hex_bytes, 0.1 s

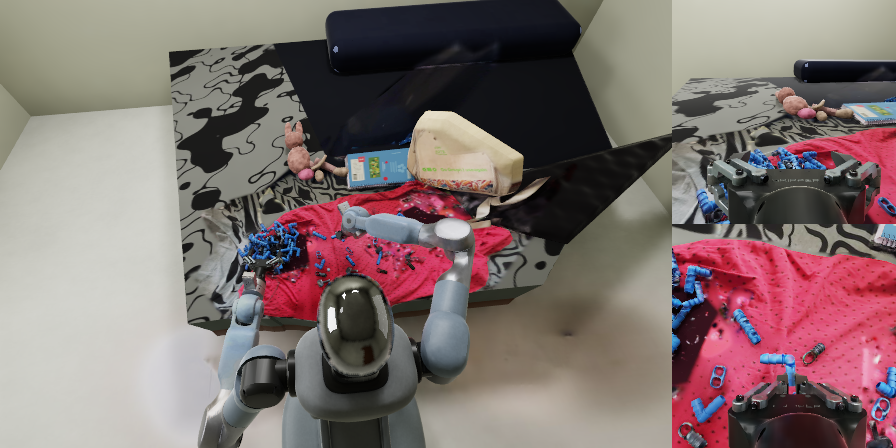R -2 1302 782, -16 94 31, 89 1 45, 10. L -300 1207 690, 6 26 96, 100 -1 -6, 103. Camera 1365, -2 84 55, 100 2 0

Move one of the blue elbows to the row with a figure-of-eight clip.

7D286480F81E7F97B9FFF800800800800800800000
